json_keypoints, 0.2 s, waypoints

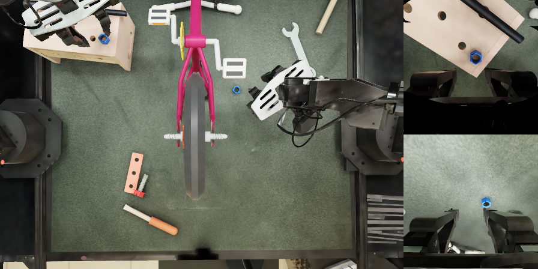R 126 -140 66, 25 25 -94, -66 75 2, 36. L 202 217 178, -2 1 -100, 47 -88 -2, 36. Camera -4 5 704, 1 -1 -100, -1 -100 1
{"right": {"points": [95.6, -169.0, 177.8, 144.6, -160.7, 65.0, 107.4, -118.3, 66.0]}, "left": {"points": [204.7, 216.0, 297.8, 215.4, 191.9, 177.4, 188.7, 241.5, 178.3]}}

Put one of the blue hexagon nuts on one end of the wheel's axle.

{"right": {"points": [97.3, -172.0, 169.6, 146.1, -165.7, 56.6, 108.2, -124.2, 56.5]}, "left": {"points": [208.6, 215.2, 296.7, 219.5, 191.2, 176.3, 192.6, 240.5, 177.2]}}
